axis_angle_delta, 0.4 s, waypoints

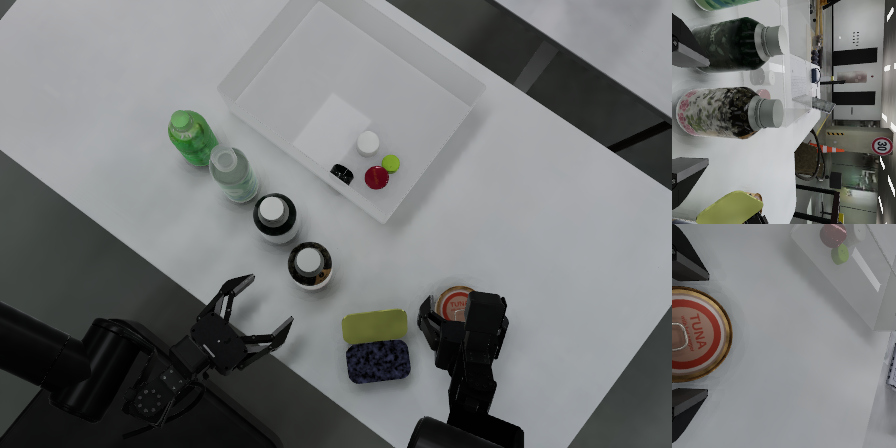R 568 -329 21, 58 32 -75, 49 -87 0, 91. L 396 -95 85, 95 -17 -26, -17 -99 1, 78. Camera 409 -205 1027, 14 11 -98, 61 -80 0

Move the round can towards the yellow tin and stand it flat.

right position: -0.6 -0.2 1.1; rotation: 0.17 -0.03 -0.99 0.1; gripper: 9.6
left position: 0.0 0.0 0.0; gripper: 7.8
